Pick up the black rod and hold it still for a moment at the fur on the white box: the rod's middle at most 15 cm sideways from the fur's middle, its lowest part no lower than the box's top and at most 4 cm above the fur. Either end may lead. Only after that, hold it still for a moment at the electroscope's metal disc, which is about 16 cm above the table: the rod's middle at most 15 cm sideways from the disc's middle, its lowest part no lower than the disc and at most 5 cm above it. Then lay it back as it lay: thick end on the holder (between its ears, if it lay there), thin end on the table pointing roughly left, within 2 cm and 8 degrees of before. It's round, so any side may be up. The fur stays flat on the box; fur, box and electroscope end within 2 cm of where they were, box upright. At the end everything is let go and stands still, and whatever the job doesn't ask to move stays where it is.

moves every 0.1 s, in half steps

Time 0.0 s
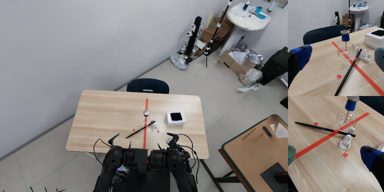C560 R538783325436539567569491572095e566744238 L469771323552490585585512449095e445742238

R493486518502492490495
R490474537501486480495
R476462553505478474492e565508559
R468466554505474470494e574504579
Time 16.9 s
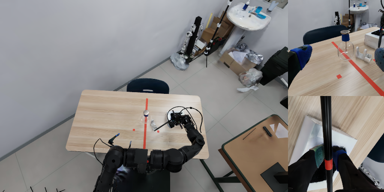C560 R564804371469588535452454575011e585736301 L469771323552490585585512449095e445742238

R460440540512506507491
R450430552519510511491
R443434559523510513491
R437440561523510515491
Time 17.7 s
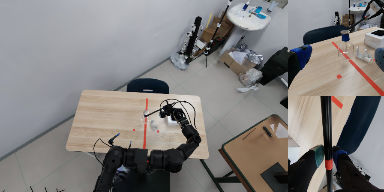C560 R545785390463573558468432566011e581737307 L469771323552490585585512449095e445742238

R489494519
R487498513
R489498515502502502491
R489500513
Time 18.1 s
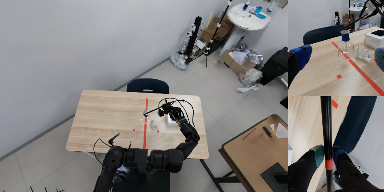C560 R543784393463572559469431565011e579737310 L469771323552490585585512449095e445742238

R490502510
R491500512502502500491
R491498512
R490498510502502502491
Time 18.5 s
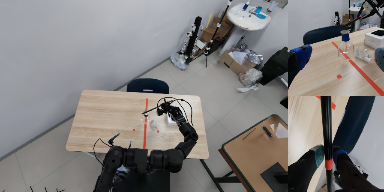C560 R541784395463571560470430565011e577737311 L469771323552490585585512449095e445742238

R494500506
Re502492504
Re502492504
hold
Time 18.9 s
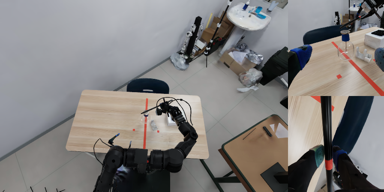C560 R539784396463570560470429564011e577737312 L469771323552490585585512449095e445742238

R504500502
R504500502
hold
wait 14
R481494479498498498491
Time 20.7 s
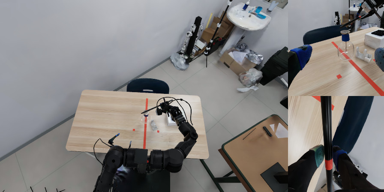C560 R540784396464571561471429564011e577737312 L469771323552490585585512449095e445742238

R464488458496498496491
R443490443492494496491
R439498437492494494491
R447498440492494492491
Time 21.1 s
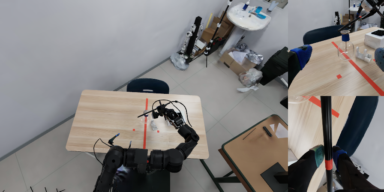C560 R531782386467575557467434568011e579738310 L469771323552490585585512449095e445742238

R447506438490494492491e502494500
R449512440490494492491e500490508
R451516440490494490491
R451518446492494490491
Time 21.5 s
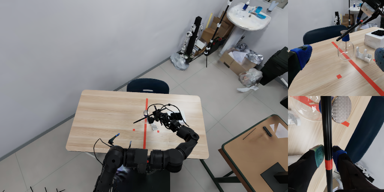C560 R524785375472581551463442572011e578737310 L469771323552490585585512449095e445742238

R447526444490492490491
R447530442490492490491
R453536446490494490491
R453546448490494492491
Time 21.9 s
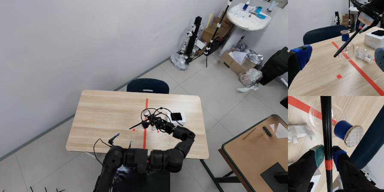C560 R515791366477586545457449575011e574740313 L469771323552490585585512449095e445742238

R455552448488494493491
R464560460490496492491
R471568475492498494491
R481572483492498492491
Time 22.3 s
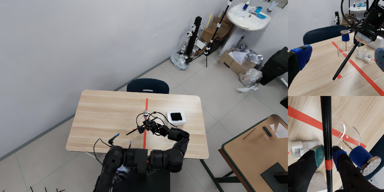C560 R509801360479589540453455576011e568745313 L469771323552490585585512449095e445742238

R487574489494498496491
R494572496
R500566496e475534479
R498554496e477536477
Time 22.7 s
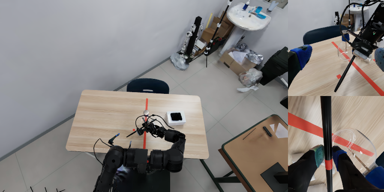C560 R508815360481590539451457576011e562750312 L469771323552490585585512449095e445742238

R494546492
R496536496
R496528496
R494522492e487518485
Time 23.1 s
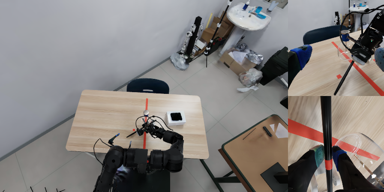C560 R508821361481590539452457577011e560753311 L469771323552490585585512449095e445742238

R494520492e487520481
R494518492
R496516494
R494516494
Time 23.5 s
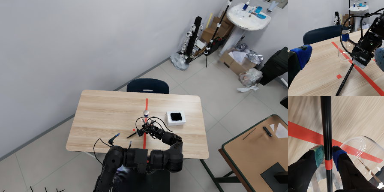C560 R508824360481590538452458577011e558755309 L469771323552490585585512449095e445742238

R492518494
R494514494
R496508492e493512486
R494504492e495512486
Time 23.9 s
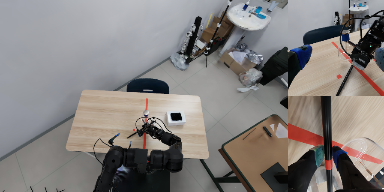C560 R508826361481590539451457576011e557756308 L469771323552490585585512449095e445742238

R492504490
R494502494
R496502492
R496502494
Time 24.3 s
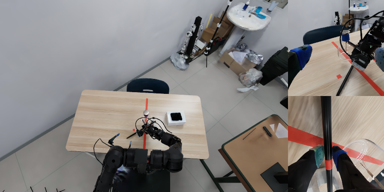C560 R507826360481590538452457576011e556757308 L469771323552490585585512449095e445742238

R496502496
hold
hold
hold
hold
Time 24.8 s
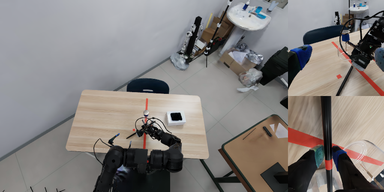C560 R507826360480590538452457576011e556757307 L469771323552490585585512449095e445742238

R500500500500500500521
R500500500500500500521
R502500500500500500515
hold
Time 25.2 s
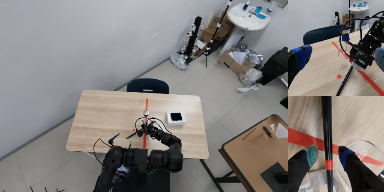C560 R507827360480590538452457576030e556757307 L469771323552490585585512449095e445742238

hold
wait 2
R504472494
R505446488
R501412484502500502520
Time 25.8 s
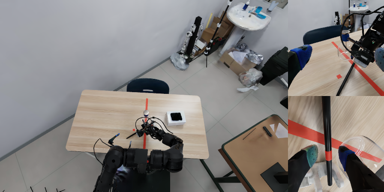C560 R508820357481591536453459578034e560756307 L469771323552490585585512449095e445742238

R499394480502500502520
R489396480506496502511
R483416475506494500500
R487456481
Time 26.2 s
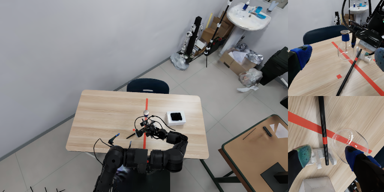C560 R505803352479591537453458578049e566751310 L469771323552490585585512449095e445742238

R496484496
R506498504
R506500504
R504500504
R504498502
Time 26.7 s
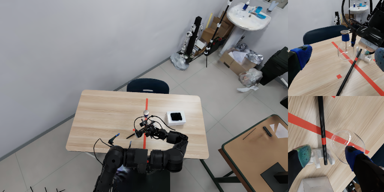C560 R505802352479590537452457577049e566750310 L469771323552490585585512449095e445742238

hold
hold
hold
hold
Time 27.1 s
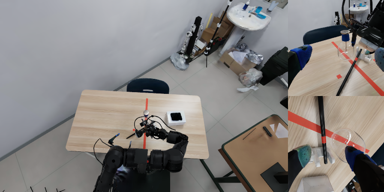C560 R506802352480590538452457577049e567750310 L469771323552490585585512449095e445742238

hold
hold
hold
hold
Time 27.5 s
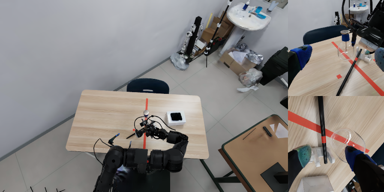C560 R506802352480590538452457577049e567750310 L469771323552490585585512449095e445742238

hold
hold
hold
hold
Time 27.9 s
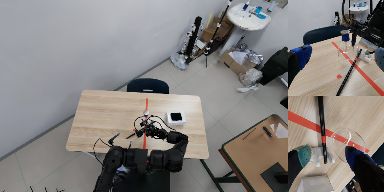C560 R506802352480590538452457577049e567750310 L469771323552490585585512449095e445742238

hold
hold
hold
hold
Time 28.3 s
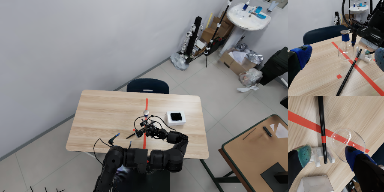C560 R506802352480590538452457577049e567750310 L469771323552490585585512449095e445742238

done
